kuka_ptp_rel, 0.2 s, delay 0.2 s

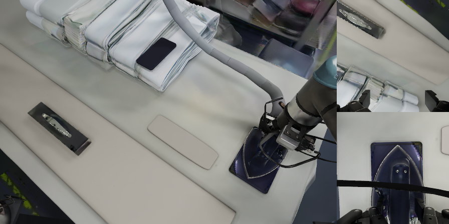R joints 100 -105 139 -124 -90 44, 284 -333 96, 0 0 -100, 56 83 0, 54. L joints 72 -126 112 -104 -81 -15, 380 582 430, 49 1 -87, -1 100 1, 88. Camera 20 -53 686, 51 7 -85, 7 -100 -4

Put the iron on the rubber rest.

R: PTP_REL {A1 -3.24, A2 -2.17, A3 -5.41, A4 7.56, A5 -0.01, A6 -3.24}
R: GRIP(87.4)
